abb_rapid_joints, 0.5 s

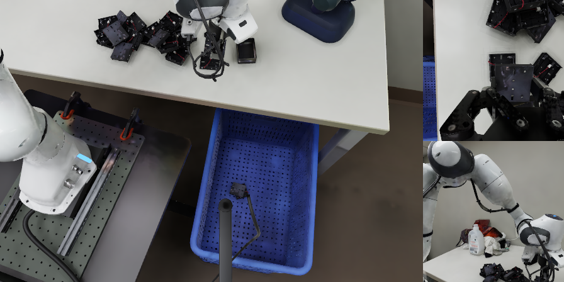R joints -35 15 -4 -129 24 141 21, 443 -305 85, 15 20 -97, 97 17 18, 58. Camera -152 -481 831, 37 12 -92, 30 -95 0
MoveAbsJ [-35.1,14.5,-3.7,-128.9,23.6,141.4,20.7], vmax, fine, tool0;
g_MoveTo 58.1;

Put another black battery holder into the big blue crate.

MoveAbsJ [-34.2,12.8,-4.4,-130.3,20.8,140.8,24.1], vmax, fine, tool0;
g_MoveTo 17.9;
